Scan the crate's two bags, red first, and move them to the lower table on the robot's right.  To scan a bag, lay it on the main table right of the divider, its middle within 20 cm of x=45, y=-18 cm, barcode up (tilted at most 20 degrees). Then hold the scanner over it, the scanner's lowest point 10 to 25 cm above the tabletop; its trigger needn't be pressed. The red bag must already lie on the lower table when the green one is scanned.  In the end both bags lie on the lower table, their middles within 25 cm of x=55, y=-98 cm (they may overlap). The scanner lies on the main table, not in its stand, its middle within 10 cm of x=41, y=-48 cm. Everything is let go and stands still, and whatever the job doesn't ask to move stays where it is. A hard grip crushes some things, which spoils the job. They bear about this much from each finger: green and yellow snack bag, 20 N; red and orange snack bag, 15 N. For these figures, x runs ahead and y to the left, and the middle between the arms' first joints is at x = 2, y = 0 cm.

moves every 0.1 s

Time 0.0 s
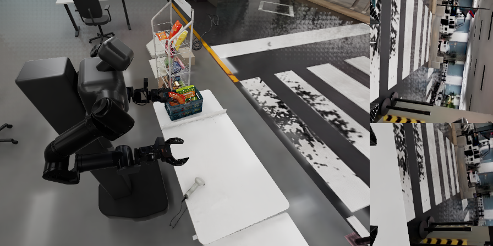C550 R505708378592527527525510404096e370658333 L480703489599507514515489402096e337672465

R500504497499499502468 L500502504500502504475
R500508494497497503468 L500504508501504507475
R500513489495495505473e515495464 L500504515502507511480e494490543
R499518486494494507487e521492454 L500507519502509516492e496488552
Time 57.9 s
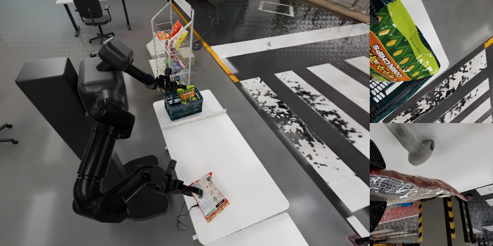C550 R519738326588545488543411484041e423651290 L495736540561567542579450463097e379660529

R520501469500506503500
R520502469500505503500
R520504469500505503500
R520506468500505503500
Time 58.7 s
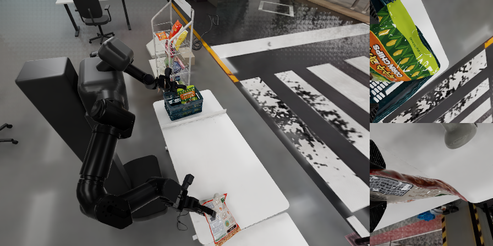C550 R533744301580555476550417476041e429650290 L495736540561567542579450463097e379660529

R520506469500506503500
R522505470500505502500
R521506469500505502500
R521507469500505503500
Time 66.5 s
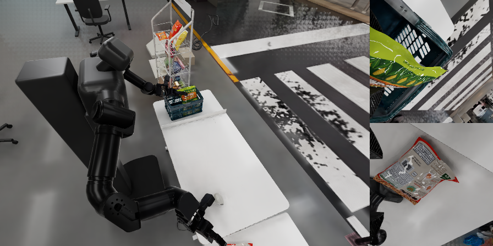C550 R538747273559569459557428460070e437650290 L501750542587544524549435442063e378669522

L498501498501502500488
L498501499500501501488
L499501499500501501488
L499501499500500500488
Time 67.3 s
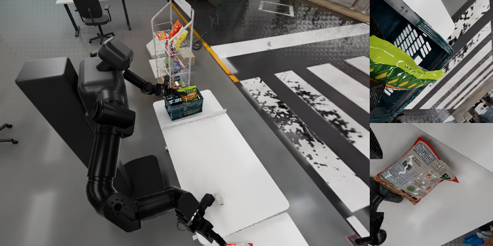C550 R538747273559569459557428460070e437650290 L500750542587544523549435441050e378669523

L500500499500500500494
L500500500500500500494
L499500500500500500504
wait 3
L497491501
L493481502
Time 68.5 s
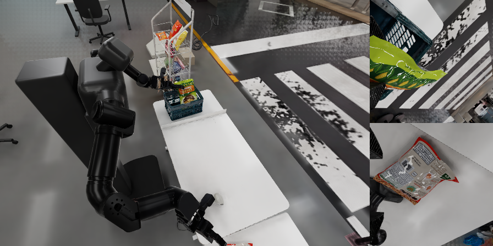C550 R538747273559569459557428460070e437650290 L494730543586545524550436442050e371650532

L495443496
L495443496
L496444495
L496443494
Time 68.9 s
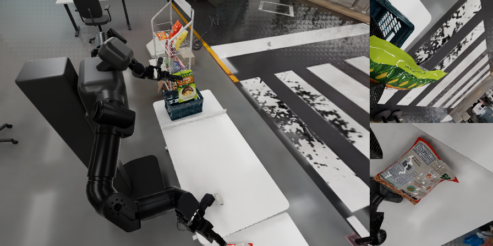C550 R538747273559569459557428460070e437650290 L491708543586545524550435442050e373627539

L497455494
L498469495e516455501
L499485498e510476500
L503493498
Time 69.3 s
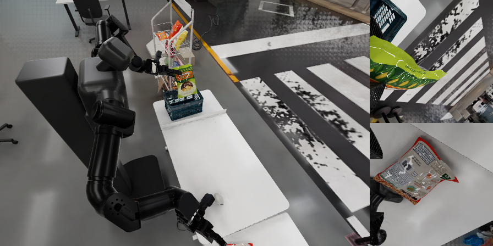C550 R538747273559569459557428460070e437650290 L489698541587544523549435442050e378610540

L502498500
L502497500
L502497501
L502497501
L502497501
L501498501
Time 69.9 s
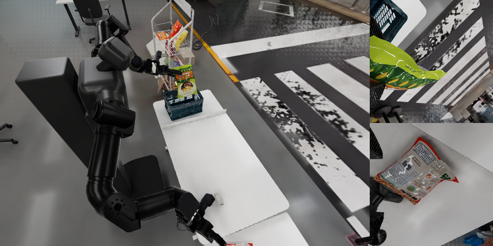C550 R538747273559569459557428460070e437650290 L490697541587544523549435442050e378610540

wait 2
R498499506503502501494 L500498490504502500500
R496497512506504501494 L500498479507503500500
R496495518509504500495 L498501468509504500500
R494495521511505500500 L497501464511504499500
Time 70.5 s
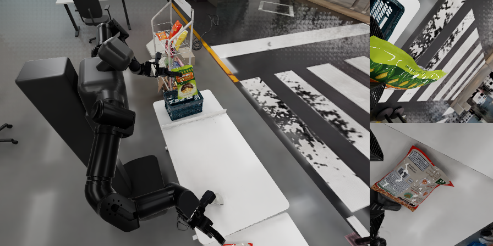C550 R536746278556574463555433450065e436651290 L490695532589540524544443431050e377617540

R494495520511506501500 L497502465510504499500
R495494520511506501500 L497503467510504500500
R495494521511506500500 L498500467511504500500
R495494520510505500500 L498500468510504500500
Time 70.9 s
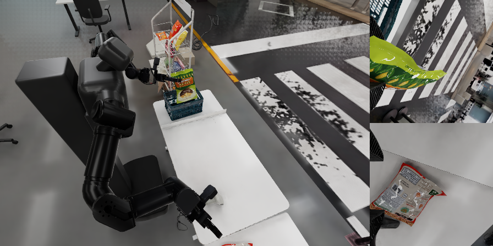C550 R534744287552580470552443436064e432652291 L489695518590535525539455419050e370632538

R494496520511505500500 L499499467511504499500
R495497521511505500500 L500497465512504499500
R494498519510505501500 L499499466510504499500
R496498520510505500500 L500498465510505499500
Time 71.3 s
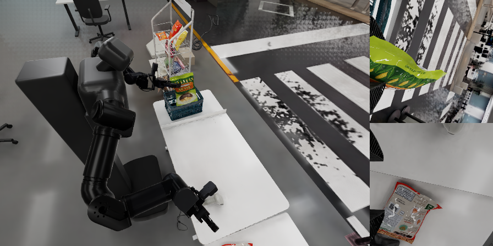C550 R531744295549585479547454425064e429655292 L489694504593529524533470410050e365645532

R497499520510506500500 L499499464511505500500
R495502520510505500500 L499498465511505499500
R497502521510505500500 L499498465511505499500
R495505521510505500500 L499500463512504500500
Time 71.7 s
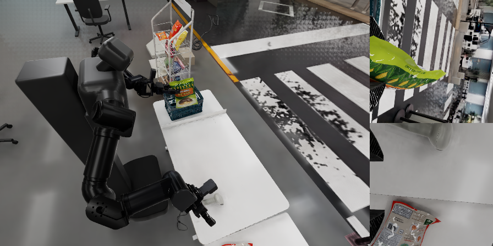C550 R529745303547587488542466416064e427660295 L489693490595523522526487404050e363655527

R497504519509505500500 L499499466510504499500e497525483
R495507521509505500500 L498502466510505499500
R496509523510505500500 L497506465513505499500
R496509518508504500500 L498506473509504500500
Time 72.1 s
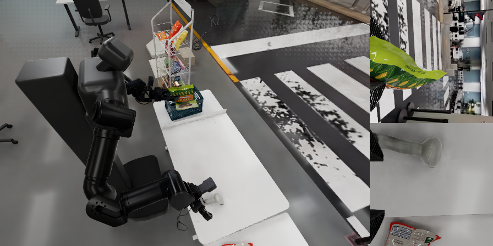C550 R527747311546589495537476410064e425665299 L488693478596518520520502402050e363664521

R495511519508504501500 L498509474509504500500
R494514525511506501500 L497512469514506499500
R496510517508504500500 L497512477508504501500
R496511516507504500500 L497515481508503501500
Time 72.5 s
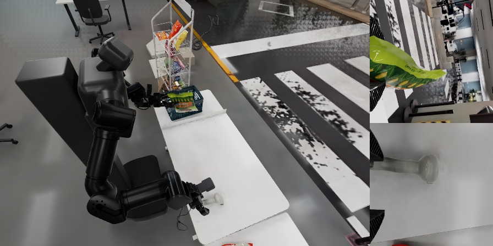C550 R525751318545589503532488406064e422669303 L487697468598515516514516402050e363669516

R494514523510505501500 L497518477513505499500
R493514523510505501500 L495526472515506500500
R497509516507504500500 L495527473515506500500
R499505508503502500500 L495527472514506500500
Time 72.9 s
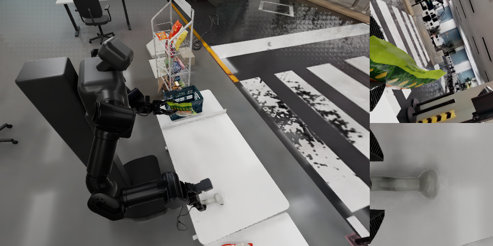C550 R522756326545589511526499403064e420674308 L486706457599509510506538408050e365675511

R500502503 L494527473514506499500e501513484
L494527473514506499500e502513483
L494529474515506500500
L494528473515506500500
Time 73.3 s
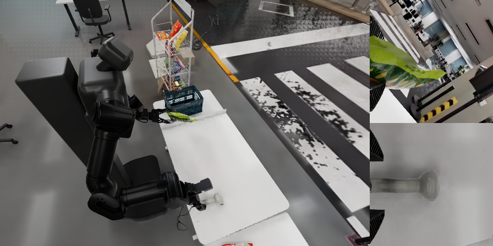C550 R522756327545589511526499403064e420674308 L484716447600505503500557418050e367680505

L495526474515506500500
L495526473515506500500
L495525473514506499500
L495526473514506499500
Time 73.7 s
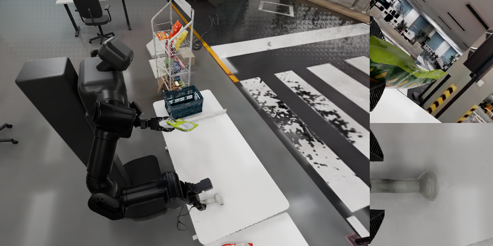C550 R522756327545589511526500403064e420674308 L482726436600504496494573432050e370685499

L495526473515506500500
L494526473515506500500
L494525473515506499500
L495526473515506499500
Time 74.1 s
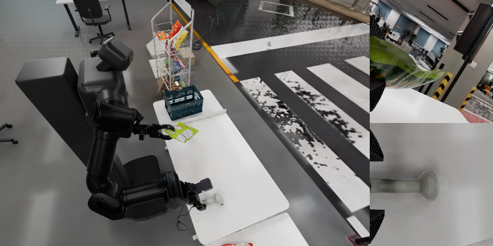C550 R522756327545589511526500403064e420674308 L480736426599504488490587451050e375689493

L495526473515506499500
L494525473515506499500
L494525473515506499500
L494525473515506499500
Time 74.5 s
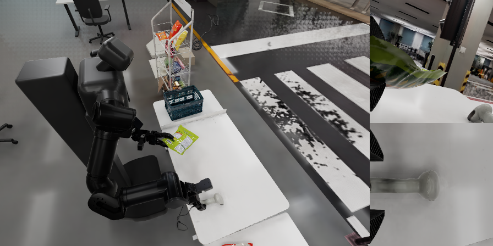C550 R522756327545589511526500403064e420674308 L479746415598506481489595472050e379692485

L495525473515506499500
L495525473515506499500
L495525474515506499500e508505474
L495526477513506499500e507504474
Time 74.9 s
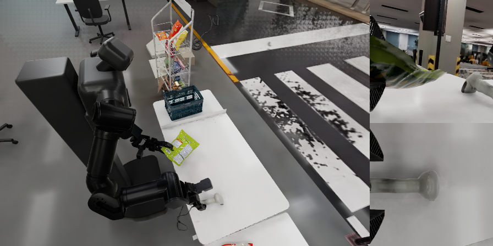C550 R522756327545589511526500403064e420674308 L477756405596509475489599493050e384695476

L494526483511504499500
L495517490507503500500
L497514494503501500500
L500514497
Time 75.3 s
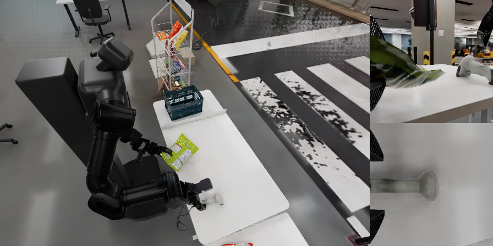C550 R522756327545589511526500403064e420674308 L476763401596511472489599502050e386695469

L500514498501501500500
L499512499
L500508500
L501506499
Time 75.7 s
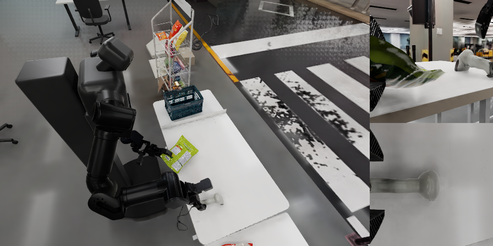C550 R522756327545589511526500403064e420674308 L476768401595511472489599503050e388696465

L501506500
L501506499
L500506499
L500504500
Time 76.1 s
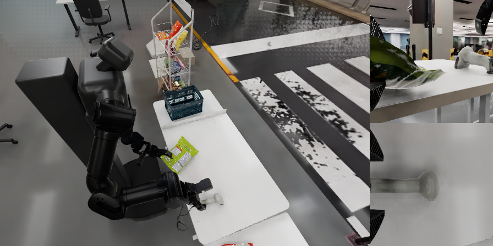C550 R522756327545589511526500403064e420674308 L476770401595511472489599502050e389696462

L501502500501500499532
L501501500500500499532
L501500499500500500524
L500500500500500500509
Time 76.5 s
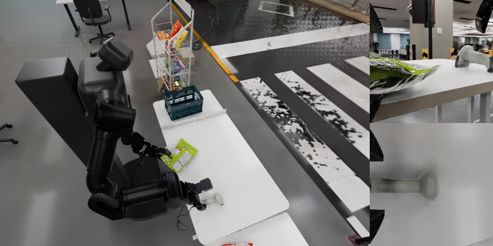C550 R522756327545589511526500403064e420674308 L476771401595511472489599503080e389695461

hold
hold
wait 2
R504506501 L496500504
R507511502 L491499507
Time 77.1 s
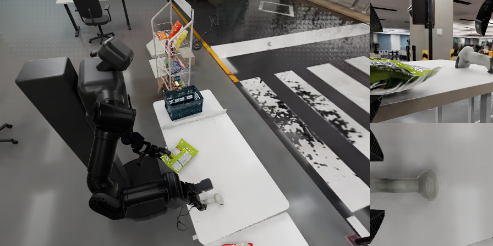C550 R523758327545588511525499403064e421675309 L475771402595510472490599503081e389695463

R512519504 L483499513
R518524505501501500500 L476498516
R519527506 L473498519
R518528505 L474497518
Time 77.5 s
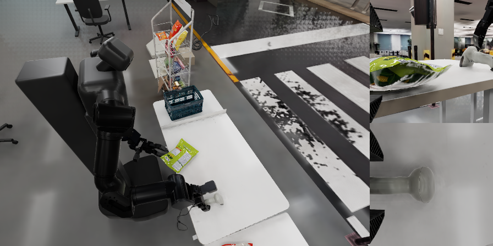C550 R530768329546588511524500403064e428678312 L467771410595510472490599503081e382695471

R516529505 L477493519
R516530504 L479489521499500502500
R512523504 L484483523497499503500
R507516503 L489477523496499503500
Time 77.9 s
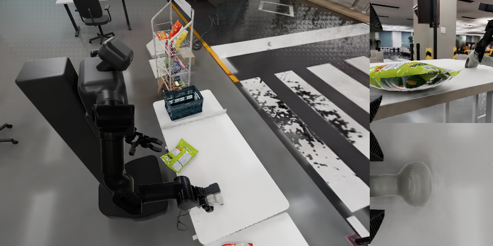C550 R536778330546588511524500403064e435681316 L460766420595513472487599501081e376692484

R504509502 L494481516497500502500
R502504501500500500460 L497480517497500503500
R501500501500500500460 L498476520496500504500
R500500501500500500460 L499473523496499503500
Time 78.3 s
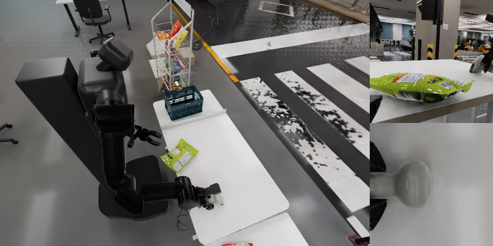C550 R537780330546588511524500403033e437681317 L458758428594516472482598497081e371686497

R499500500500500500463 L500474521496499503500
R499500500500500500472 L500478518496499503500
R500500500500500500472 L500482515497500502500
R500500500500500500472 L500485511497500502500
